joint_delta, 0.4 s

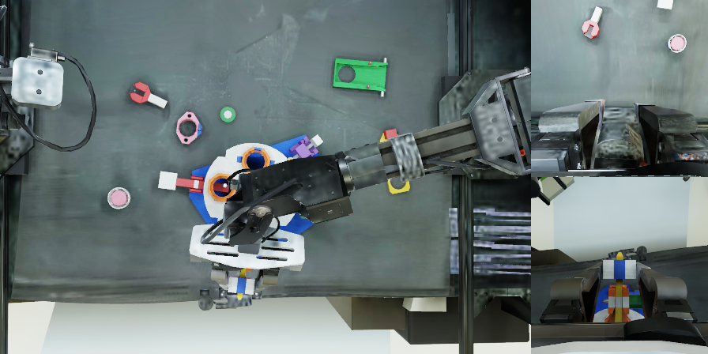R joints 15 23 -11 37 66 100, -262 -2 170, -59 7 -80, 11 99 1, 38. L joints -3 -38 32 0 89 -3, -8 291 247, 0 -12 -99, -100 0 0, 28. Camera -122 0 852, 3 -6 -100, 0 -100 6

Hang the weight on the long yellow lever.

R500497506499496502513 L504516504499498501501
